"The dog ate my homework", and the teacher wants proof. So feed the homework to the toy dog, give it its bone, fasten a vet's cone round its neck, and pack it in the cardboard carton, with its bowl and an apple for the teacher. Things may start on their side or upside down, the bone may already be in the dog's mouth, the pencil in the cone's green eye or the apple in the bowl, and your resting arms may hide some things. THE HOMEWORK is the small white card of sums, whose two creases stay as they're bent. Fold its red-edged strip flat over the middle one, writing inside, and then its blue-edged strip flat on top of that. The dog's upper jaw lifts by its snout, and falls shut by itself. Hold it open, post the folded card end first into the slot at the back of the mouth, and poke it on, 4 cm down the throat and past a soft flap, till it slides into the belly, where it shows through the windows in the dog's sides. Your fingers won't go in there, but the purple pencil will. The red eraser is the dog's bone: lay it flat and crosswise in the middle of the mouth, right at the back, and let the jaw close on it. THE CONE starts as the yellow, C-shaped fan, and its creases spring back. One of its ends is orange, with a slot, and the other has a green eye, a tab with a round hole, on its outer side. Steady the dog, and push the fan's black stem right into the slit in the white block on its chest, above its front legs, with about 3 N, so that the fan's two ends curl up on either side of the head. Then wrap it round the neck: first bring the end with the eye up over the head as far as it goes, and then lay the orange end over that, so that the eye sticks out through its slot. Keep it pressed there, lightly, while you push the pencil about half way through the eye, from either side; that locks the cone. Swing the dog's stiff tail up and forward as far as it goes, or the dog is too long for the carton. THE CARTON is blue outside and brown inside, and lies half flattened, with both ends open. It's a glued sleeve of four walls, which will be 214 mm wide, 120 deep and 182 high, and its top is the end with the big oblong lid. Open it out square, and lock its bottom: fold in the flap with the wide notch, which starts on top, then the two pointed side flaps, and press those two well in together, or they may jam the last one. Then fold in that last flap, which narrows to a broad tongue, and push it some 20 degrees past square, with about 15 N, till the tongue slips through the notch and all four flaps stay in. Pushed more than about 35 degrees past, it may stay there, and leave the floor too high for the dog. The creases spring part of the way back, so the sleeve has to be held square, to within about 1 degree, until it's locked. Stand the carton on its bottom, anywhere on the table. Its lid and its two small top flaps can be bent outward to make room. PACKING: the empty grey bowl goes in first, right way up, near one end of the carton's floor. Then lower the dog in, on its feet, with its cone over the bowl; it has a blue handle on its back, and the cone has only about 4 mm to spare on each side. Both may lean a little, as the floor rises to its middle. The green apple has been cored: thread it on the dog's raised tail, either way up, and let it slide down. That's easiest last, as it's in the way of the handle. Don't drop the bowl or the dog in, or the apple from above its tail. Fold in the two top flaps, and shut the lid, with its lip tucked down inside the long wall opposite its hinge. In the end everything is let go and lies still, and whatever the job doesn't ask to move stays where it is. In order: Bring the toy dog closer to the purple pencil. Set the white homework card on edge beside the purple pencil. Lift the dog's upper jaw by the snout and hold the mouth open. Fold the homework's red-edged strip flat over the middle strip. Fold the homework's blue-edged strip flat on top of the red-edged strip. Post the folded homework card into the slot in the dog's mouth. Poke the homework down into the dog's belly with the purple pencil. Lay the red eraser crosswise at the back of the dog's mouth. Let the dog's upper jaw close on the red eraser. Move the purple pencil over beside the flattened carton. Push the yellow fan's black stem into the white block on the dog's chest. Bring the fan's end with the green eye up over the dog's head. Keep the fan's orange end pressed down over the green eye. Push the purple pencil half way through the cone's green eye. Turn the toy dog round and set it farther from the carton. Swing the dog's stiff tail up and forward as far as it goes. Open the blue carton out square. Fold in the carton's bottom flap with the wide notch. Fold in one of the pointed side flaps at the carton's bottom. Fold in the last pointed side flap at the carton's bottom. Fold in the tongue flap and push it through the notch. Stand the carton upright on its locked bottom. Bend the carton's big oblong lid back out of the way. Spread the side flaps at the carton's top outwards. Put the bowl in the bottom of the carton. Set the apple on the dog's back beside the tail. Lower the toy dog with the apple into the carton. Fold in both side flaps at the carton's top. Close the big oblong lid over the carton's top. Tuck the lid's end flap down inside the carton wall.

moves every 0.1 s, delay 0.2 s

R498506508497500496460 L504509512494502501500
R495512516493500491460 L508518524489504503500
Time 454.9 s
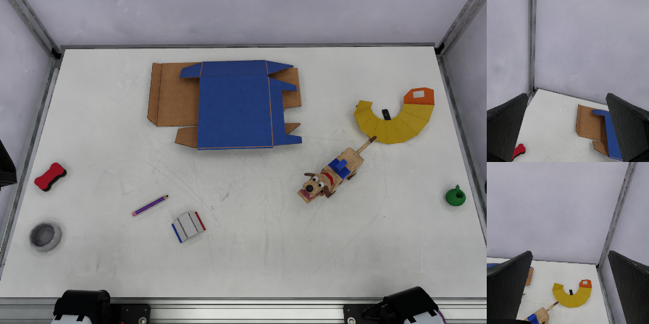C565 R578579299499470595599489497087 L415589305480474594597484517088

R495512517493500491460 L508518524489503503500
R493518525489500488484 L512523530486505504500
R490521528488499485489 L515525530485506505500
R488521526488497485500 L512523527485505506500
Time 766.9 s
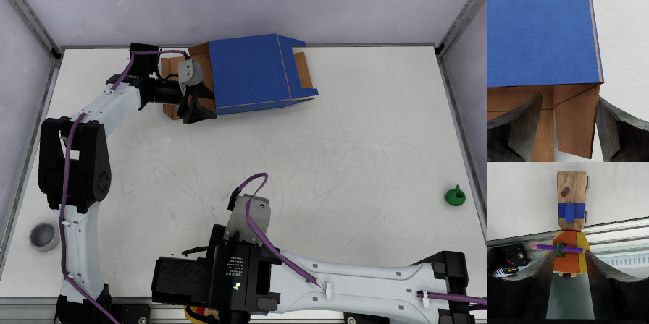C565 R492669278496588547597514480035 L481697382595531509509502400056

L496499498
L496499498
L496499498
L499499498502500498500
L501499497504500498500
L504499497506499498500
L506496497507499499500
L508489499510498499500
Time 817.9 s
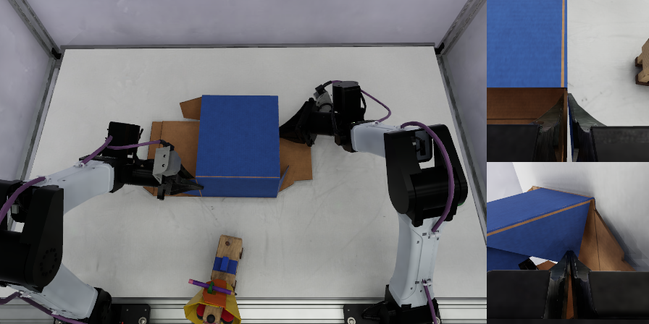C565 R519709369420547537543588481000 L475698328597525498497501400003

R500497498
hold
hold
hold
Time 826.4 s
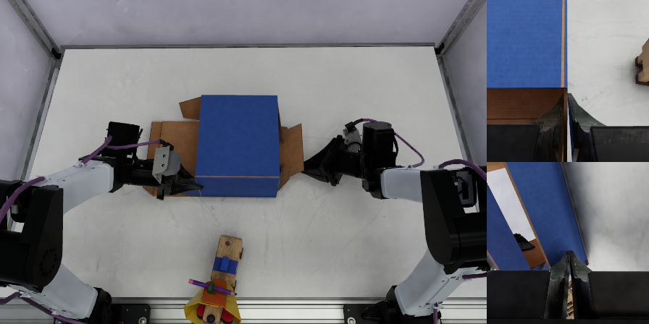C565 R531708344426551543542586472000 L475698328597526498498501400003

R487474504506496503500
R487474504506496503500
R487473504507496504500
R488473504507496504500
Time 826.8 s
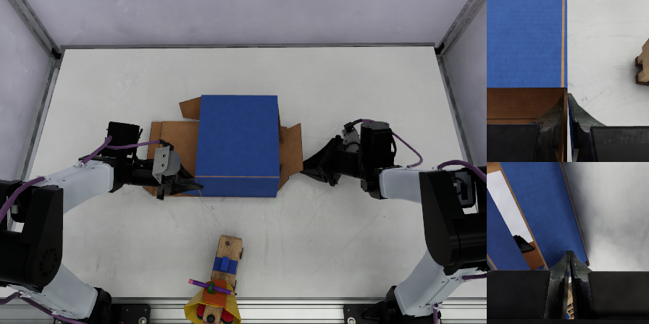C565 R531708344426552544542586470000 L475698328597526498498501400003

R488473504507496504500
R488473504507496504500
R488473504507496504500
R488473504507496504500
R489475504506496504500
R492480504505497503500
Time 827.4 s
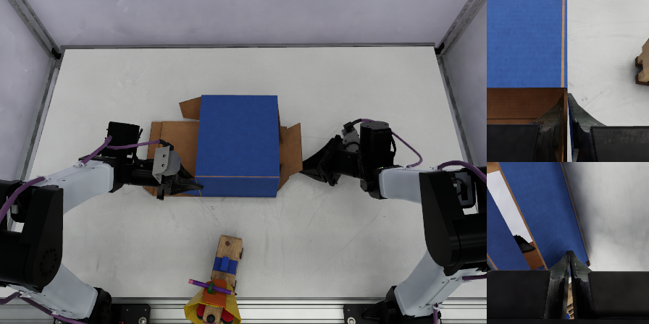C565 R531707344426551544542586471000 L475698328597526498498501400003

R496487503503498503500
R497493500501498502500
R497495499501498502500
R497495499501498502500
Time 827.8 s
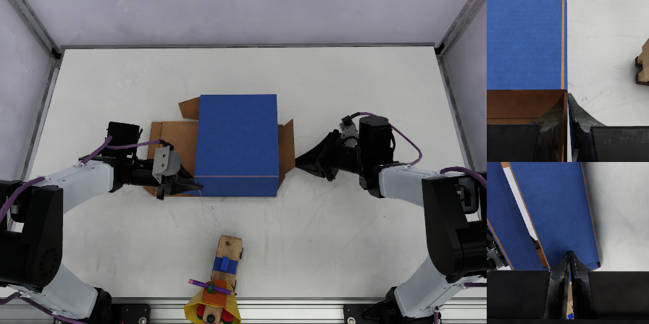C565 R529703345425549545542587475000 L475698328597526498498501400003

R497495499501498502500
R497495499501498502500
R497495499501498502500
R497495499501498502500
R497495499501498502500
R498496500
R498496500
R499497500
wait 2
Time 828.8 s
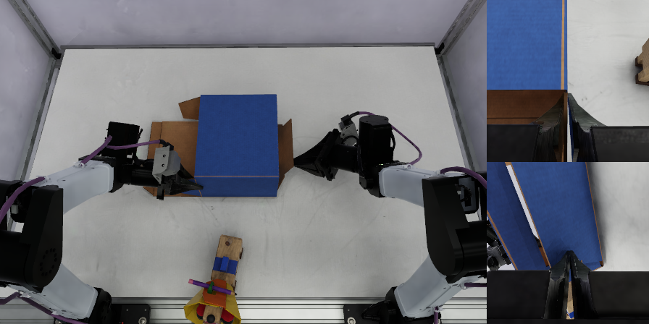C565 R528702345424547544541588476000 L475698328597526498498501400003

hold
R493499500
R486498499
R481497499
R479498499
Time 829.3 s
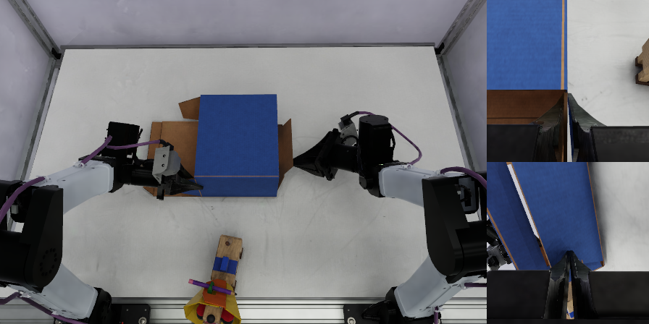C565 R527701345423547544540588476000 L475698328597526498498501400003

R482502501500503498500
R484506502499505497500
R486510503499506496500
R484511501499505497500
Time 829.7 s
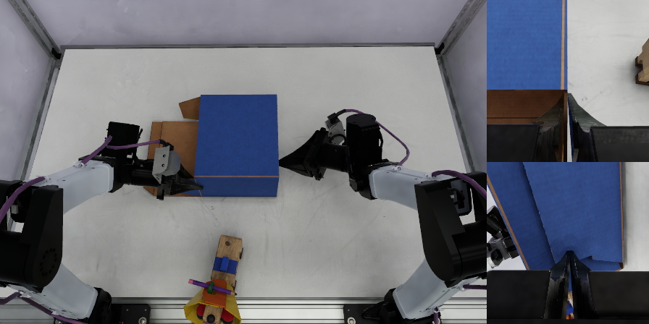C565 R520698343420544541539590479000 L475698328597526498498501400003

R488511501499504497500
R488512499499503497500
R487513497499502497500
R490516498498503497500
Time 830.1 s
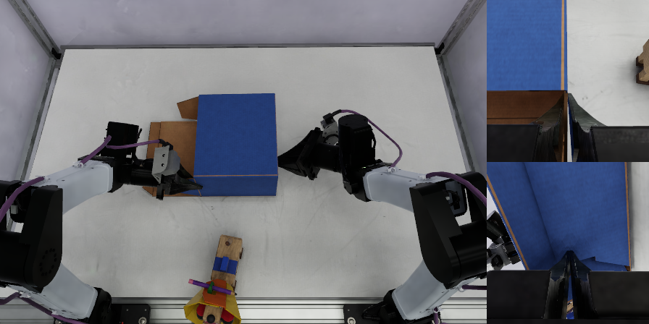C565 R516698344421544543539590478000 L475698328597526499498501400003

R492517498498503497500
R492517498498503497500
R490518497498502497500
R489518496498502497500
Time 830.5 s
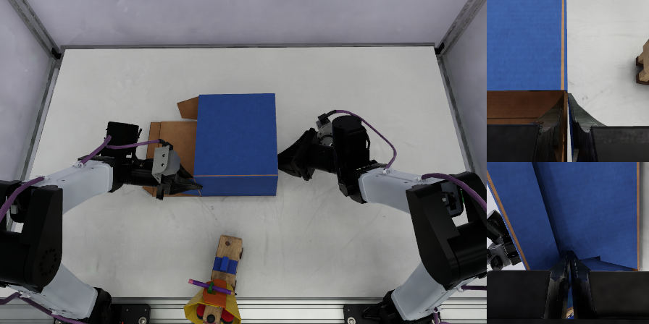C565 R514698344422544543539590479000 L475698328597526499498501400003

R489518496499502498500
R492519497498502498500
R495519497498502498500
R497520497497502497500
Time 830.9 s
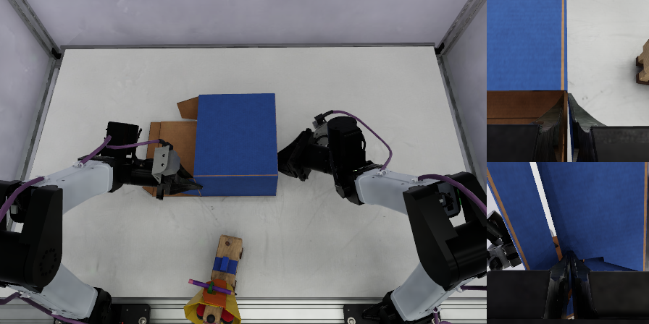C565 R512697343422544544539590479000 L475698328597526499498501400003

R498520497497502497500
R498520497497502497500
R498520497497502497500
R498520497497502497500
R498520497497502497500
R510514496497502497500
R523509496497502497500
R535504495497501497500
R546499494497502497500
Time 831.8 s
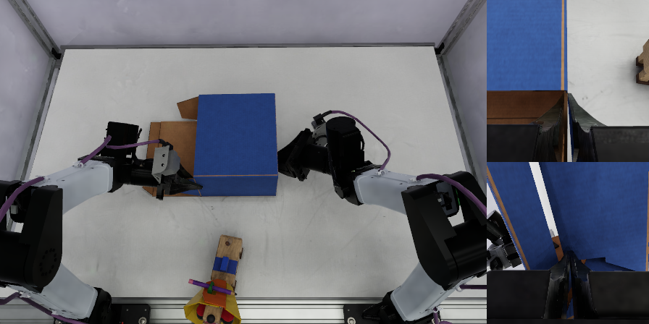C565 R511697343422544544538590479000 L475698328597526499498501400003

R549497493498502496500
R546500491497501495500
R534508489495500493500 L492489501501502505498
R526513490492501492500 L482477502503503510498
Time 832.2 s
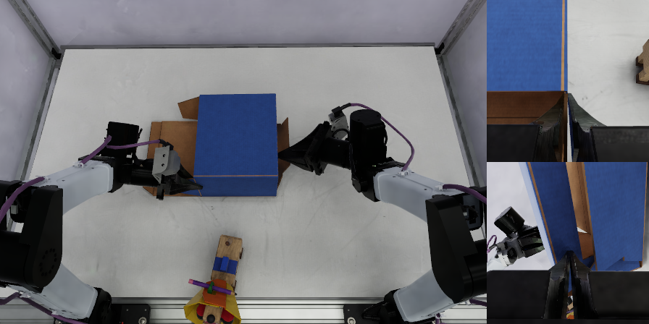C565 R521689344420539546535592483000 L475698328597526498498501400003

R518516494493502493500 L481475503504503511498
R509505497495502493500 L473466501506504514498
R502497499496502492500 L465461500509504518498
R495487501497502492500 L463457501510505520498
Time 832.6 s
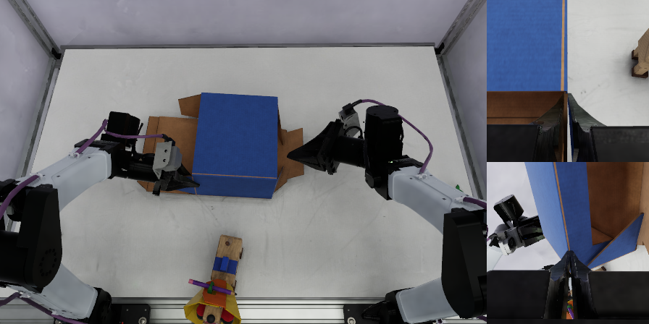C565 R525685342419540543536592483000 L473695328594535495494500400003

R489482501498501491500 L465458500510505520498
R486486500498502490500 L469463497509506518498
R487492502496504489500 L472468496509505517498
R487495504496505488500 L474470497509505516498
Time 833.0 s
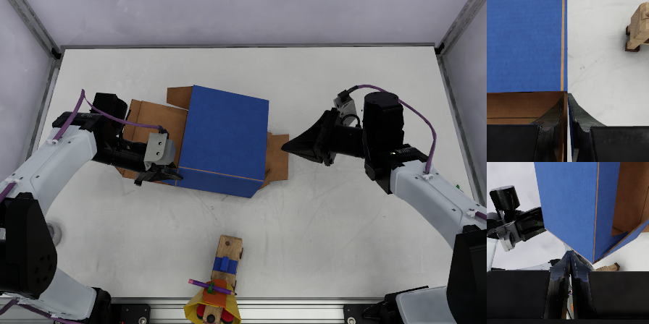C565 R520672341416537540536593490000 L465686329585553493489504401003

R487495507496506488500 L475470498510504516498
R495505509495507489500 L480474500508503512498
R494506509496507489500 L483475500509503512498
R491507510496507488500 L485474500509504513498
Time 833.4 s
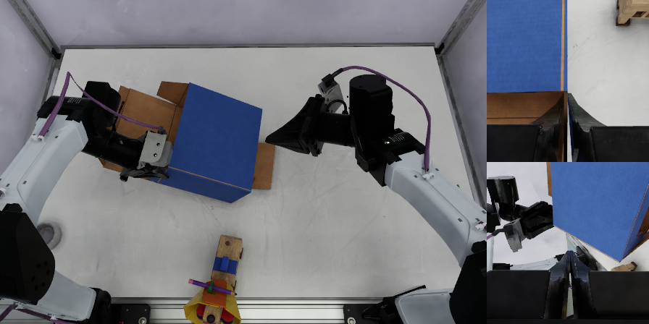C565 R511660339414537537538592497000 L459680327574566490482506402003

R484500511497506488500 L484472499510504515498
R489506512497507489500 L487474500509503511498
R488513515496507488500 L486475498510503513498
R486522517495507486500 L485476497510504515498
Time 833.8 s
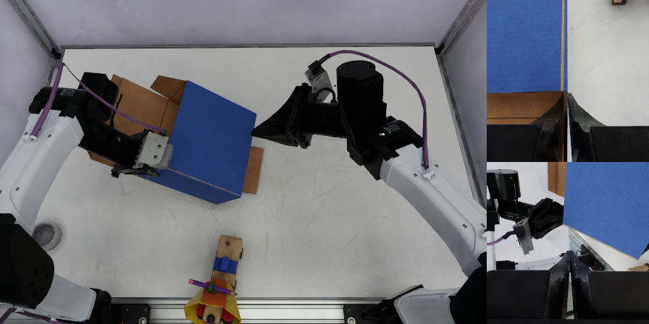C565 R503649338413535535539592504000 L455676326564576490477507403003

R484522518495507486500 L486476497510504516498
R481520518497506487500 L486475495511505520498
R482523519498506486500 L484476492511504523498
R484531521498507486500 L485477490512504526498
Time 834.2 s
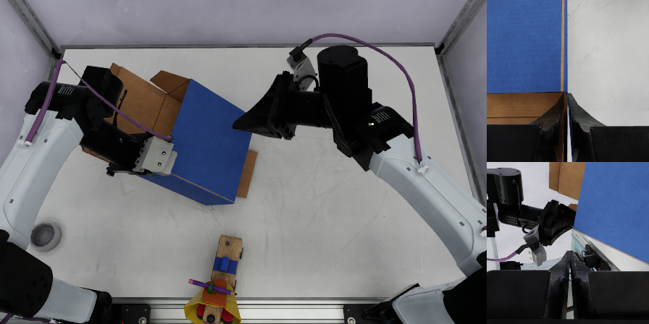C565 R495642337413536533540591508000 L454672324554584491470509405003

R486539521498507486500 L485478487512504528499
R496544521497508487500 L485482486512503529499
R503543522497509487500 L485485484511502530498
R508538523498509488500 L487489482511502531498
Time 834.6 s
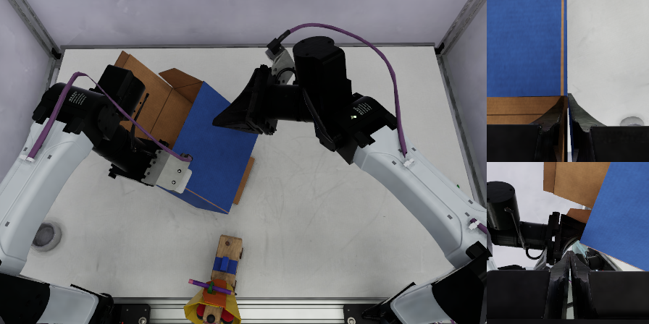C565 R487640336412537531541590511000 L455668320535594496459511409003

R509536522498509489500 L488492480510501532498
R508535521498508489500 L491497479509500531498
R508536521498508489500 L493501478508500530497
R509536521498509489500 L492508480506499527497
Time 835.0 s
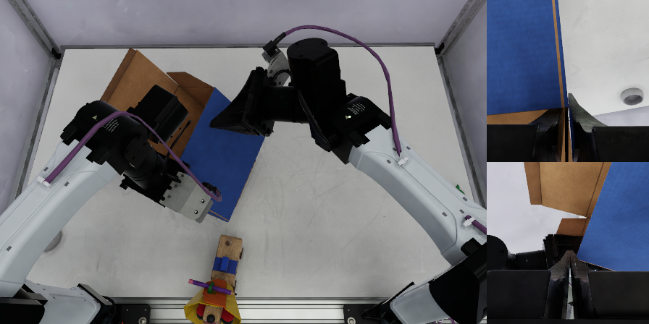C565 R486641337413538531543590510000 L458666315510599505449510414004

R509536521498509489500 L489515483503497525497
R508536521498509489500 L485516487501496521497
R508536521498508489500 L486514492500496515497
R508536521498508489500 L487511496500497510497
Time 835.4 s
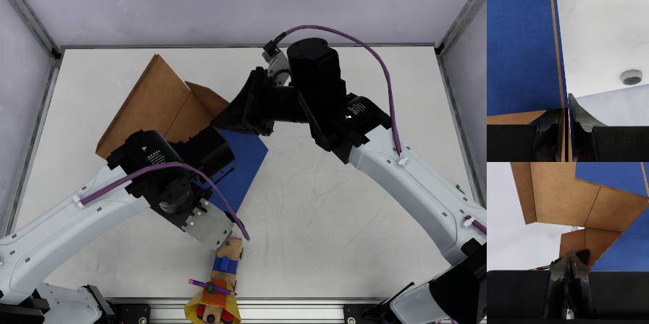C565 R486641337413538531543590510000 L462668309490599514444506417004

R508536520498508489500 L489510498500497507497
R508536521498508489500 L491508500500498506497
R508536521498508489500 L494508501501498504497
R508536520498508489500 L495509502500499503497
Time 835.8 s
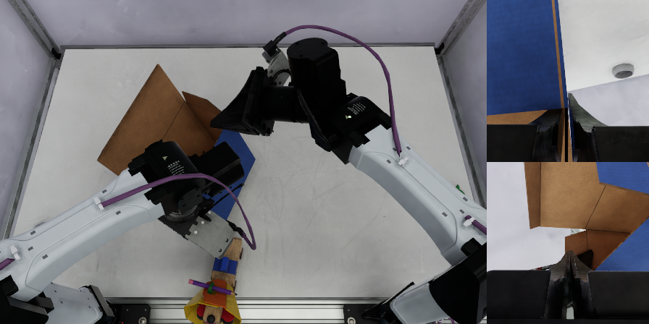C565 R486641337413538531543590510000 L460672307481597513445501416004

R508536521498508489500 L495512503
R508536521498508489500 L495514503
R508536521498508489500 L495514503
R508536520498508489500 L496514503498498502498
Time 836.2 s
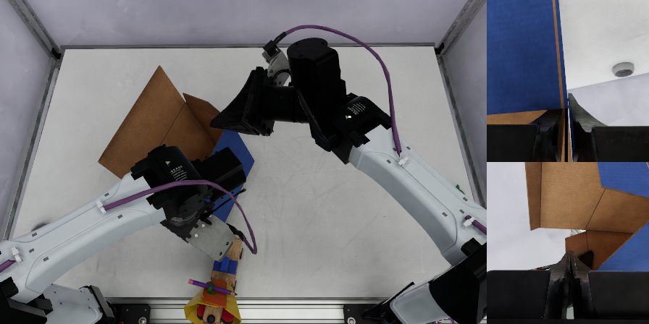C565 R486641337413538531543590510000 L460672306480597515445502417004

R508536521497508489500 L496514503498498503498
R508533519497508490500 L496514503497498503498
R509527517498508491500 L496514502497498503498
R509523516499507492500 L496514502497499503498
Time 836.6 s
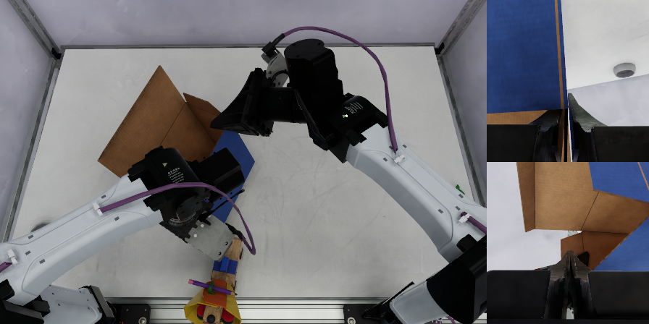C565 R486644338414540531545589509000 L460672307481597517445504417003

R508522516500507493500 L496514502497499503498
R508521515500507493500 L496514502497499503498
R508521516500507493500 L496514502496499503498
R508521516500507493500 L496514501496499503498
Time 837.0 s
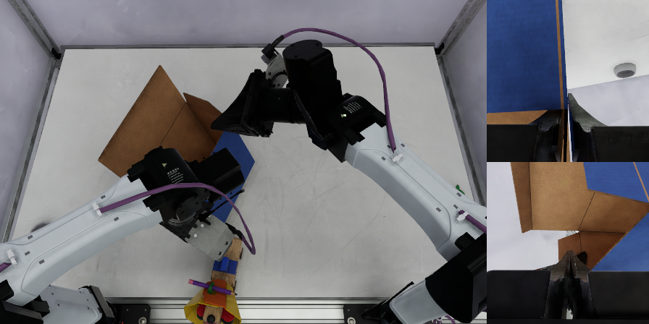C565 R486644338415541531546588508000 L460672307481597517445504417003

R508521516500507493500 L496514501496498503498
R508521516500507493500 L496514501496498503498
R508521516500507493500 L496514501496498503498
R508520514499506493500 L496514501496499503498
R507518511498505494500 L496514501496499503498
R505513507498504496500 L496514501496499503498
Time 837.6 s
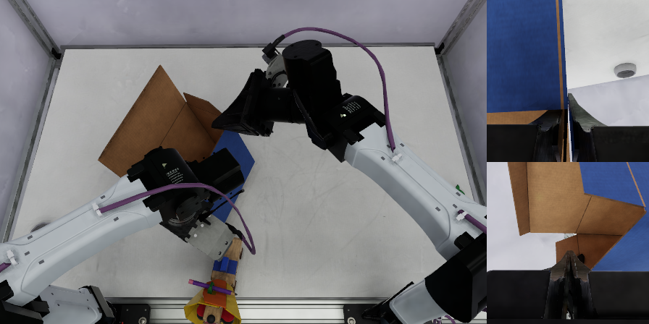C565 R487646339416543534548587509000 L460672307481597517445504417003

R504507505499503498500 L496514501496499503498
R504504504 L496514501496498503498
R504503504 L496514501496498503498
R504503503 L496514501496498503498
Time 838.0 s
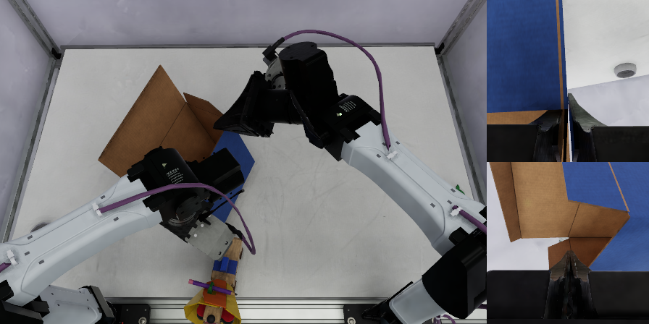C565 R487649340418546535551586507000 L460672307481597517445504417003

R503503503 L496514501496499503498
R503503503 L496514501496499503498
R503503503 L496514501496499503498
R503503503 L496514501496499503498
R503503503 L496514501496498503498
R503503502 L496508501496498504498
R503503502 L496503501497498504498
R502503501 L496499501497499505498
R501503500 L496495501498498506498
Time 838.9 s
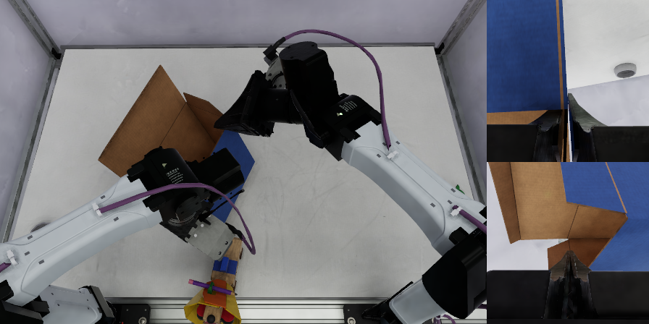C565 R487649341419546536551586506000 L460672307481597517445504417003

R501503500 L495495501500498508498
R501503499 L493496501502498511498
R501503499 L491497501505498513498
R501503499 L489498502506498514498
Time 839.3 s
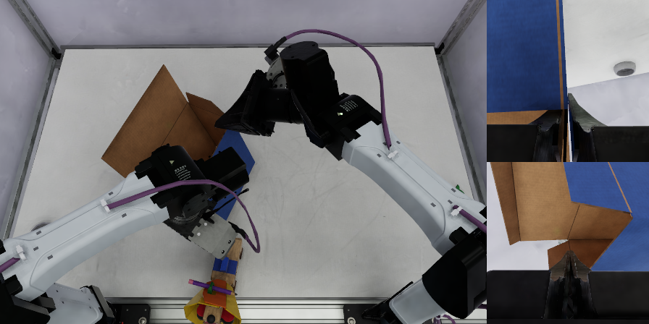C565 R488649341419546536551586506000 L461672307479596517445502416003

R501503499 L488500503507497515498
R501503499 L488501504508497515498
R501503499 L488504504507497513498
R501503499 L488506505507497512498
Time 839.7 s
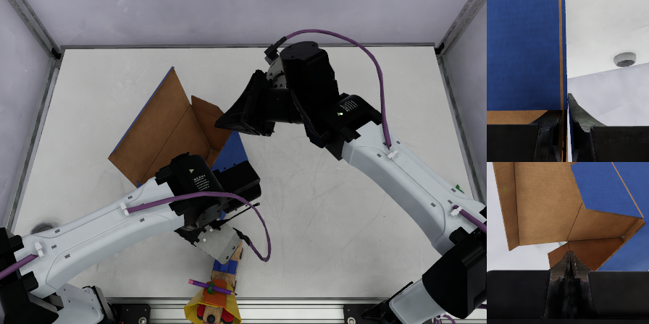C565 R488649341419546536551586506000 L461673306470593521444501417003

R501502500 L489505505505497509498
L491506506504497507498
L493508505502498505498
L495509504502498504498
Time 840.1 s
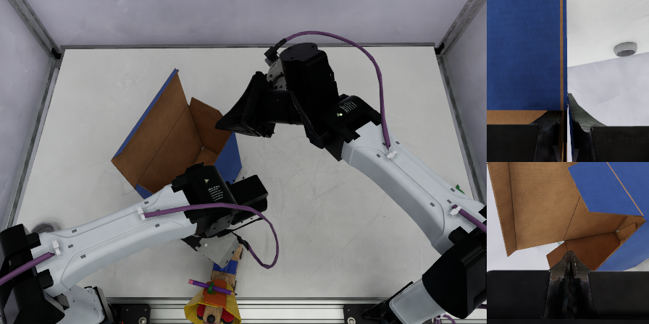C565 R488650341419547536552585505000 L460674306461589526444500417003

L496508504501498502498
L498507504
L498507504
L498507504
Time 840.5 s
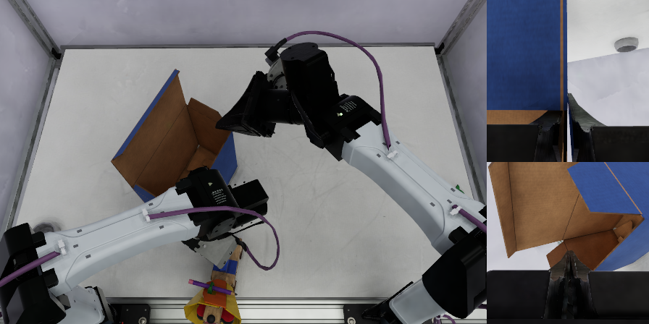C565 R488650341419547536552585505000 L459675306458587528444500417003

L498506504
L498506504
L498506504
L498506504
R496499500503497498500 L498506504
R492500501507495497500 L498506504
R485500503512492494500 L498506504
R480500506516489492500 L498506504
R475499505520486490500 L498506504
R474500502520485489500 L498506504
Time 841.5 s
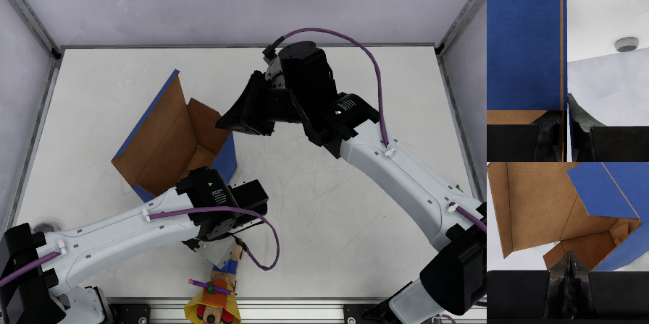C565 R487651343420547536554584510000 L459675306458587528444500417003

R481501500516488491500 L498506504
R484501500515490491500 L498506504
R487502500513491492500 L498506504
R486501501513491493500 L498506504
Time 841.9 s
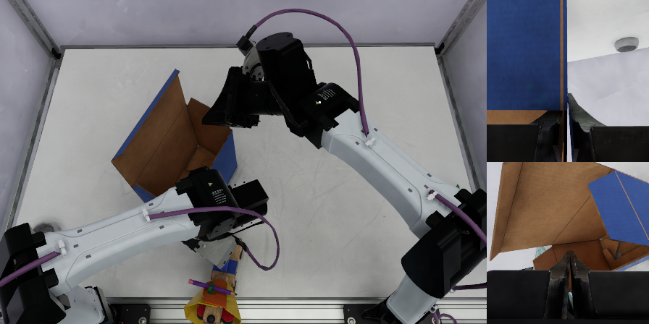C565 R481651344419548534558576529000 L459675306458587528444500417003

R485501500512491493500 L498506504
R486501499511492493500 L498506504
R487500499510493494500 L498506504
R489500498509494495500 L498506504
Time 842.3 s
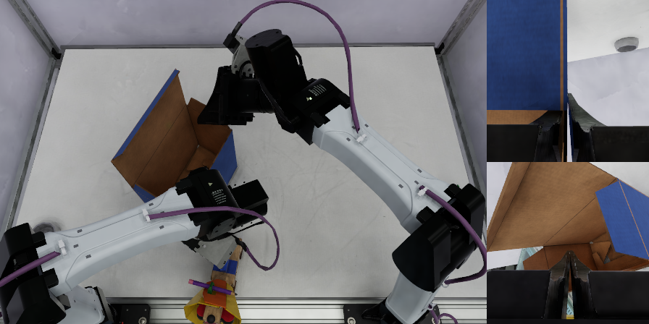C565 R478651345420550533560569541000 L459675306458587528444500417003

R490500499508494496500 L498506504
R490500499507495496500 L498506504
R491499499505496497500 L498506504
R492499498504496498500 L498506504
